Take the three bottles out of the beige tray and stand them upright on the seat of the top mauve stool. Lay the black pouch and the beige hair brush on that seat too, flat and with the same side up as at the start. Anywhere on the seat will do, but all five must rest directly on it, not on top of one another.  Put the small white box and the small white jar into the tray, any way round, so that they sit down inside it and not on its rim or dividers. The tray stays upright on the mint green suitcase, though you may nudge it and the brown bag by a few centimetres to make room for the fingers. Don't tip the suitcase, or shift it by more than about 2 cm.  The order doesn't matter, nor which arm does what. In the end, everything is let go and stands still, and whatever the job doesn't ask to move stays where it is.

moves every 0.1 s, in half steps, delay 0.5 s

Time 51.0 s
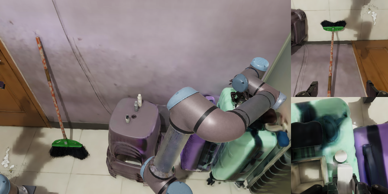C550 R631753449499600500402499518028 L326693429504585552400500507087

R500488500
R500492502
R500494502
hold
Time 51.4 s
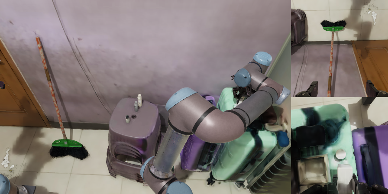C550 R631747449499600500402499518028 L326693429504585552400500507087

hold
hold
hold
R511500506500498500490
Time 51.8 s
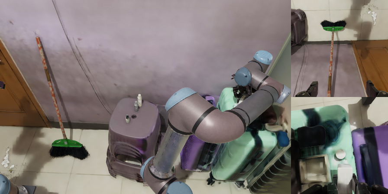C550 R631745449500600500402500518028 L326693429504585552400500507087

R523500511500496500490
R555500529500488500490
R585502543500482500490
R599500550500480500490
R604500553500480500490
R587510542498484500490
R568520532498488500490
